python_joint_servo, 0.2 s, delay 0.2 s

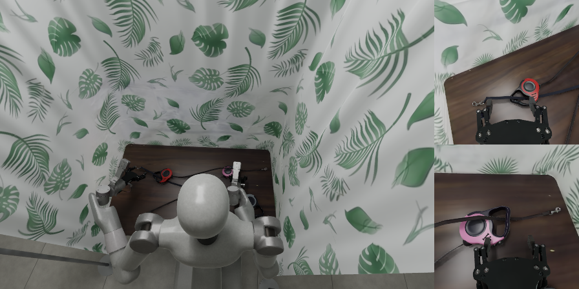R joints -13 9 -27 -116 28 50 -51, 403 -168 75, 71 -20 -68, -11 -98 17, 71. L joints 24 28 -43 -111 -6 36 -65, 368 407 193, 74 -36 -57, -43 -90 0, 71. Camera -143 -15 1388, 51 -1 -86, 2 -100 2
right.servo_j([-0.220, 0.153, -0.463, -2.032, 0.487, 0.870, -0.896])
right.gripper.move(0.071)
left.servo_j([0.413, 0.492, -0.754, -1.943, -0.105, 0.635, -1.132])
left.gripper.move(0.071)

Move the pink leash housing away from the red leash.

right.servo_j([-0.220, 0.153, -0.463, -2.032, 0.486, 0.870, -0.895])
right.gripper.move(0.028)
left.servo_j([0.449, 0.674, -0.653, -1.885, -0.101, 0.475, -1.151])
left.gripper.move(0.024)
